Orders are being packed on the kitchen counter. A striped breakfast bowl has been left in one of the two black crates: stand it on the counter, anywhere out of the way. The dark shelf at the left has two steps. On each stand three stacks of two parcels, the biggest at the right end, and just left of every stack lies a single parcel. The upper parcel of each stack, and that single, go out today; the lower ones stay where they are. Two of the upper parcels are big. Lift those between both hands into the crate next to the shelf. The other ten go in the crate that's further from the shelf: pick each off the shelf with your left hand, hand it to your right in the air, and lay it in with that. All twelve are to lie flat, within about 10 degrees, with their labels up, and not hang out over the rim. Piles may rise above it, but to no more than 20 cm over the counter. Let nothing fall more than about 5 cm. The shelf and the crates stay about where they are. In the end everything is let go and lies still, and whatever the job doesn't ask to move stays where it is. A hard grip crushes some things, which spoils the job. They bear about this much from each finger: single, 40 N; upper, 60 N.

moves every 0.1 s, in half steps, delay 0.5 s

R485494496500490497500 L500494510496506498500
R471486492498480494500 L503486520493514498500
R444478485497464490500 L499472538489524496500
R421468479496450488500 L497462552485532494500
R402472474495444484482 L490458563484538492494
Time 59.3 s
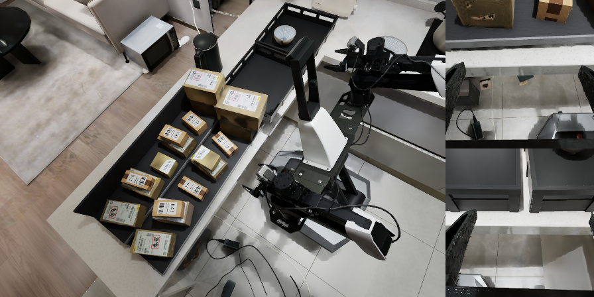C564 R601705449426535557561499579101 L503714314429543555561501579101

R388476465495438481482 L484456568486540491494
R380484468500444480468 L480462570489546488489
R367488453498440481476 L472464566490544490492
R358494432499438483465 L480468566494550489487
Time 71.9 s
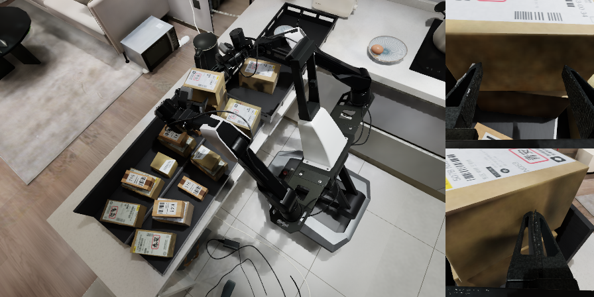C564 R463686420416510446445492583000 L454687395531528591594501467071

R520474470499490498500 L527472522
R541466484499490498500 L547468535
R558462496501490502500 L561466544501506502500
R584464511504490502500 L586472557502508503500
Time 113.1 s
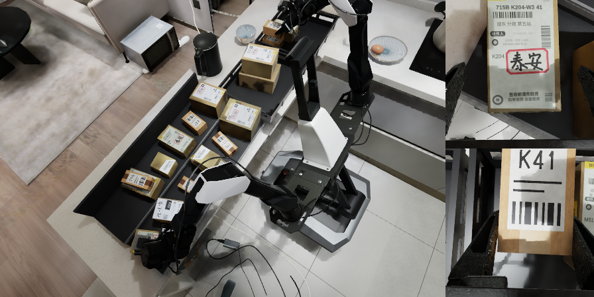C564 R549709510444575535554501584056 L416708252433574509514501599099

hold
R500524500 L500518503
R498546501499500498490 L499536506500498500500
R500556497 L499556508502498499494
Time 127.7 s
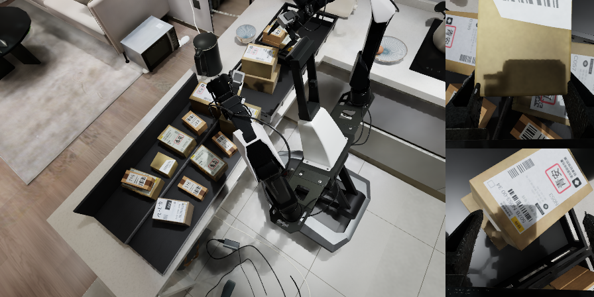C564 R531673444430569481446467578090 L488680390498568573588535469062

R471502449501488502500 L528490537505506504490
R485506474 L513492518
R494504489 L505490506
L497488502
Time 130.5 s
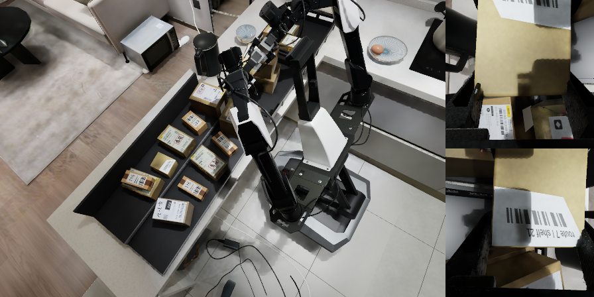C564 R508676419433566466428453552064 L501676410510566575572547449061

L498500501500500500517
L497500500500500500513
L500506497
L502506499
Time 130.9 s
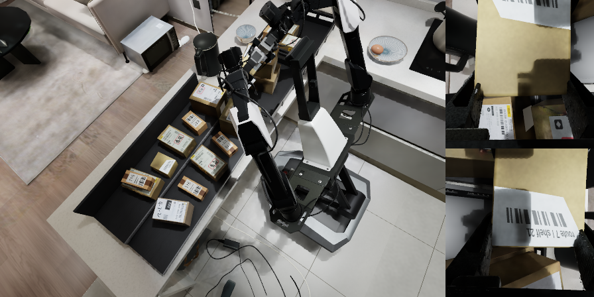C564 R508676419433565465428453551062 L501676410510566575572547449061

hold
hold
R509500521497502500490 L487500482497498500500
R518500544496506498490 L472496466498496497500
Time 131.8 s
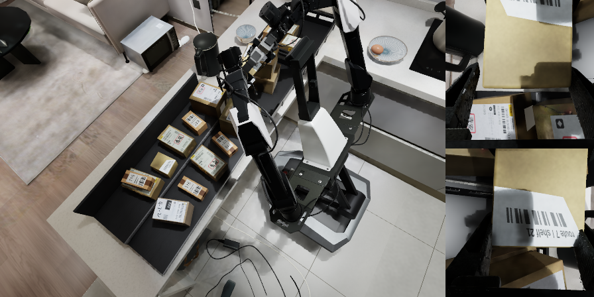C564 R508677421433566465428455553062 L500675409510565575572547450076

R559494644485556496490 L401536419495442484500
R570506638486556495490 L402536411498442484505
R576516630488554494490 L403538405500442487505
R584530624490552493490 L401540399499442488500
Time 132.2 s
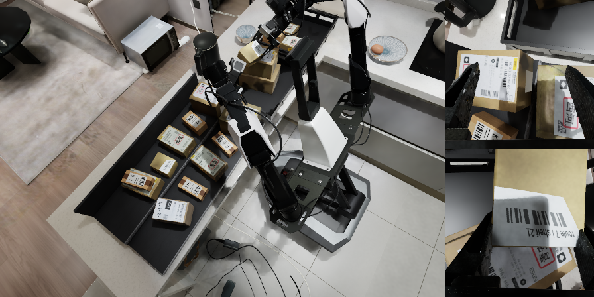C564 R516677447428566477445467577062 L481678394496567574589536473076

R585538619491550492490 L405540399500444487500
R584544617488548491490 L403538398502442489500
R580546618490548493490 L400538398502440489500
R580548622488550494490 L400536398504442489500
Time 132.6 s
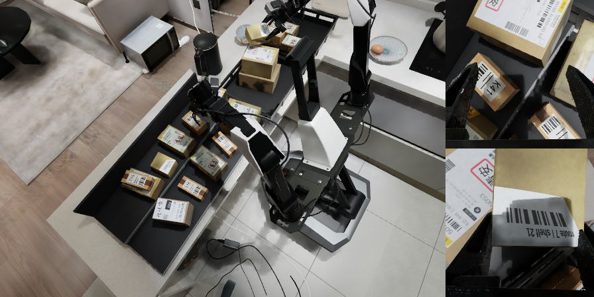C564 R526679471425566494473479594062 L464684380478569569597525506079

R582554621485550494490 L403540398507442490500
R582554618488548497490 L409540396507444490500
R581556614487546500490 L417538397508448491500
R572558591490538500490 L432538411508458494500
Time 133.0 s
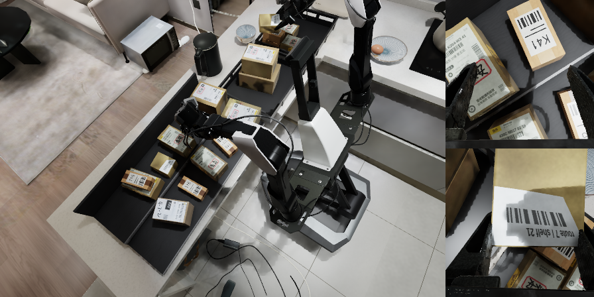C564 R543686496430570516510487599062 L443691358456570556586515549081

R562562571492530499490 L448540424506466495500
R540556540493518500490 L468538451505478496500
R523548520496508501490 L483536471502488499500
R510528507 L495524486
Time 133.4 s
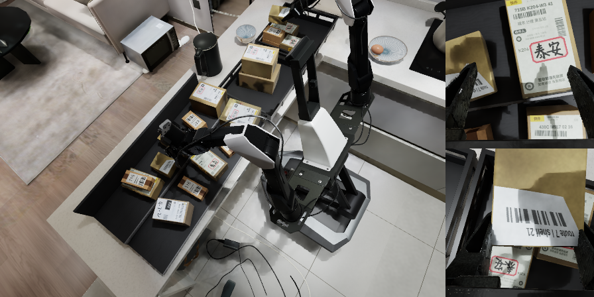C564 R558695519439573531542496591062 L425697339442570541562505578081

R504510502 L500512493
L500504497
hold
hold
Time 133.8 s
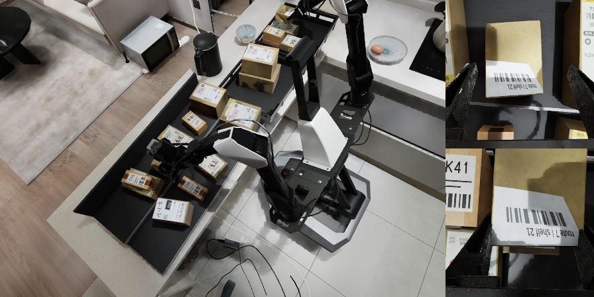C564 R566705528444574536554500584062 L417704329437570534549501587081

hold
hold
R501524502500500497490 L498518497498498497500
R500548503 L498536497499496496500
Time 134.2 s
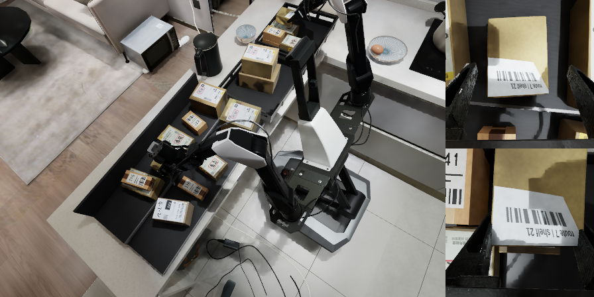C564 R567707529444575536554501584062 L417705329437570534548501588081

R500560497 L500558497499496496500
R498560494 L503568498498496494500
R499538496 L505558504
R498518497 L504542505
R499506498499498498515 L502522503500502500460
R499504498499498498515 L502508503500502500460
R499504498499498498512 L502504503500502500460
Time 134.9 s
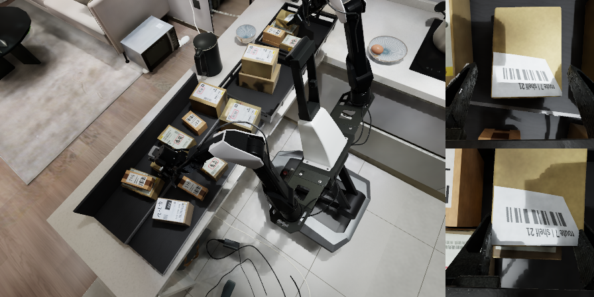C564 R567714529444574537555499584062 L416713327437571530544501590081

R499504496 L502504503500502500460
R498504497 L502504503500500497460
R499502498 L502504503500500497460
L502504503
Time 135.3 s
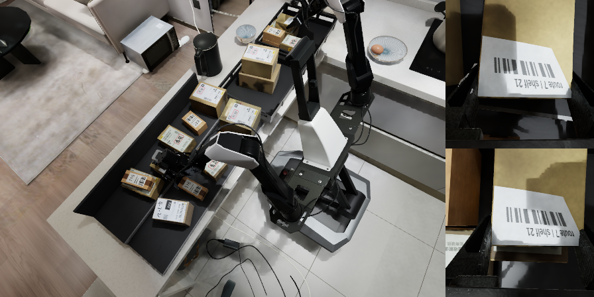C564 R567716529444575537554500584073 L417718327437572530544501590062

R500476500 L502478503
R501448502 L500452503
R497430502 L501432502
R497422502 L496414505500502507490
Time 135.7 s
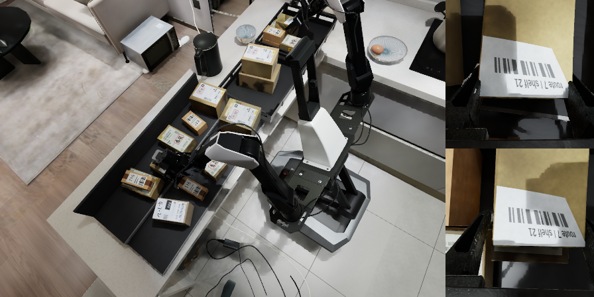C564 R567717529444575536554499584075 L417718327437572530544501590062

R480432480506490501500 L511420524498514511490
R464444459509480498500 L525436543497524510490
R440446420510466497500 L556444573496540511490
R422442394512454496500 L578442599495554514490
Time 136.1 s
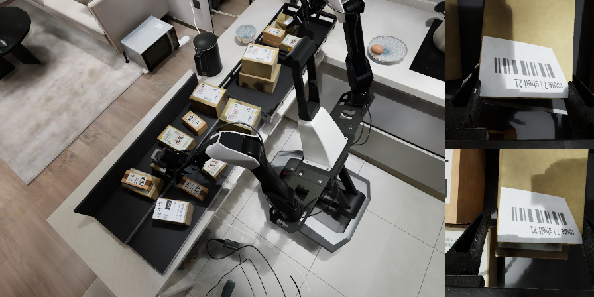C564 R567713529445576534554501584075 L418716327441575530544499590062

R418436376514450499506 L595440611496560515490
R424434370516448501506 L600446612495560514490
R432436364516446501506 L602450611495560514490
R438436362514448502500 L603450610498562514490
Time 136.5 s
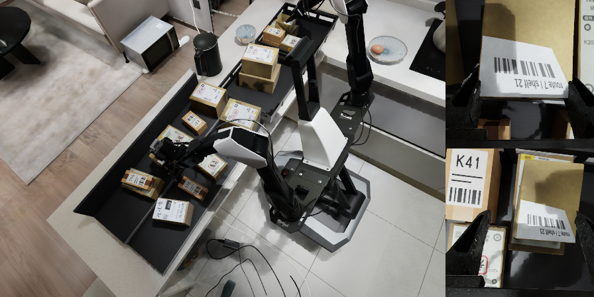C564 R563702523443576532546497589075 L422704333442573535555504584062

R438434362514448505506 L602446611502562516490
R438434362513446508500 L602446608502562516490
R433436362514444509506 L600450602502562516490
R433442362514444509500 L597452597503562518490
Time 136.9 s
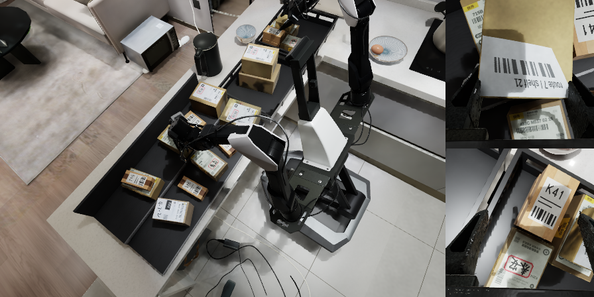C564 R546692497436576515507487599082 L442695356457572554586514549062

R436446360514442512500 L597460592503562518490
R441450359512440513500 L601460589505560519490
R450456357512442513500 L604460587507558520490
R454460357512444513500 L608460586509558518490
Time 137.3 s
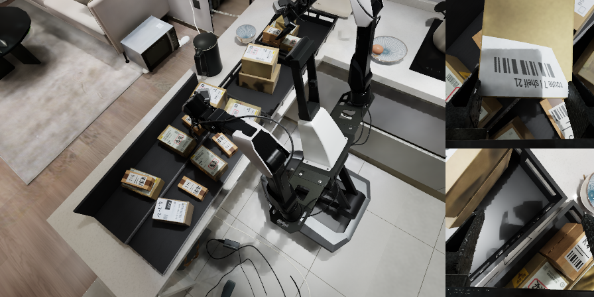C564 R534681471432574498472476593089 L462686377476569569596525508062

R462470371510454513500 L595468576508544514490
R464478389507464510500 L582474568507532512490
R472492421504478505500 L559482551505518506490
R474500442502488503500 L542486539504508502490
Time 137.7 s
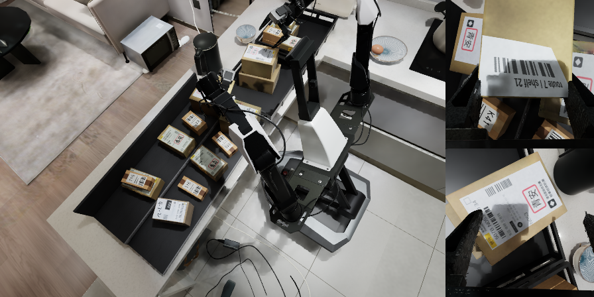C564 R523669444430569480442462572091 L482680395498567575587538468062

R485504471 L517492519
R493502488 L506490508
L496490501
L496490501
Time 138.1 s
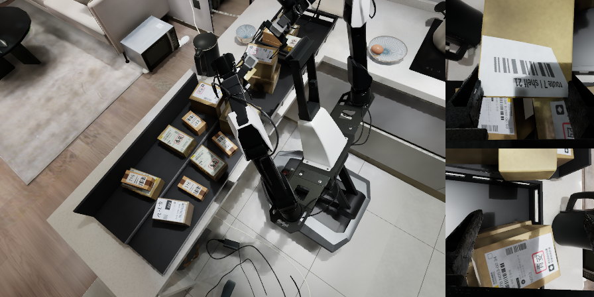C564 R517663423432565466429453553091 L499677408512565575573546449062

L496490501
L496490501
L497492500
L497496500
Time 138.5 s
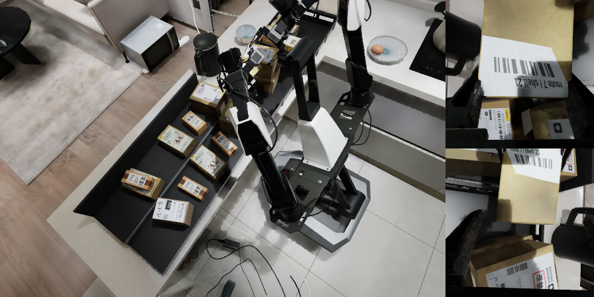C564 R515665420433566465428453551091 L502677410512565575571546448062

hold
hold
R489516496495502496500
R480530493489504496500
